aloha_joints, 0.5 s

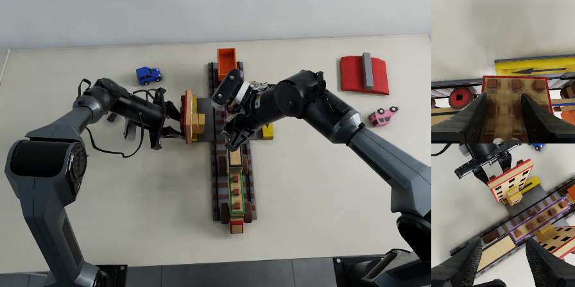R joints 36 99 -85 14 56 -28, 320 -12 211, 26 42 -87, 86 -52 0, 57. L joints -4 121 -77 -53 59 -59, 390 122 74, 3 -67 -74, 100 -5 8, 45. Camera -25 34 827, 43 -1 -90, -3 -100 0
[-0.068, 2.117, -1.346, -0.924, 1.038, -1.034, 0.45, 0.636, 1.729, -1.481, 0.244, 0.969, -0.481, 0.57]

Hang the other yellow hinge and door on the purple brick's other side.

[-0.114, 2.162, -1.422, -0.959, 1.080, -1.159, 0.00, 0.636, 1.729, -1.481, 0.244, 0.969, -0.481, 0.58]
